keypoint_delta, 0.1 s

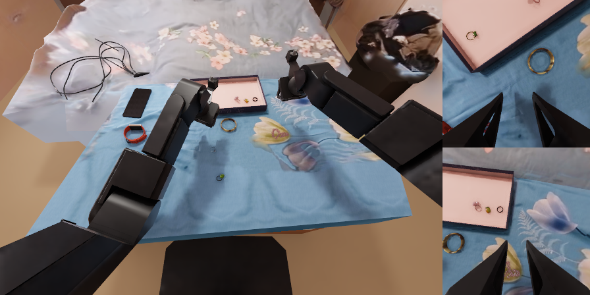R 220 442 484, -12 85 52, 98 0 22, 32. L -50 482 398, 14 96 26, 89 -1 -45, 52. Base. Camera 550, 0 86 51, 100 0 0

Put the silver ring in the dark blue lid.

R500500500496500499504500501 L523506455512497484503507485 B500500500
